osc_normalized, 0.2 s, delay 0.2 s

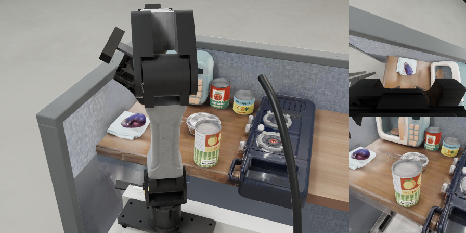R 271 156 144, 24 52 -82, 94 7 32, 46. Camera -505 -198 629, 79 28 -55, 33 -94 0

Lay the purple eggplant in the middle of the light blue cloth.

[0.000, 0.000, 0.000, 0.000, 0.000, 0.000, -0.27]
